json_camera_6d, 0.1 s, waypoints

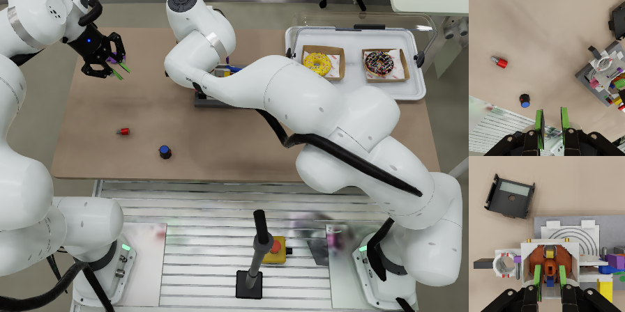R -100 -283 1150, 4 18 98, 100 3 -5, 25. L -311 -231 1016, 40 41 82, 63 -78 8, 26. Camera 1051, 0 -42 -91
{"right": {"position": [-0.100, -0.283, 1.150], "rotation": [0.037, -0.984, 0.176, 0.998, 0.028, -0.050], "gripper": 0.025}, "left": {"position": [-0.311, -0.231, 1.016], "rotation": [-0.668, -0.482, 0.567, 0.626, -0.776, 0.078], "gripper": 0.026}}

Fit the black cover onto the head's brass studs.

{"right": {"position": [-0.091, -0.283, 1.132], "rotation": [0.047, -0.982, 0.181, 0.998, 0.038, -0.054], "gripper": 0.025}, "left": {"position": [-0.306, -0.243, 1.028], "rotation": [-0.643, -0.518, 0.565, 0.662, -0.747, 0.069], "gripper": 0.026}}
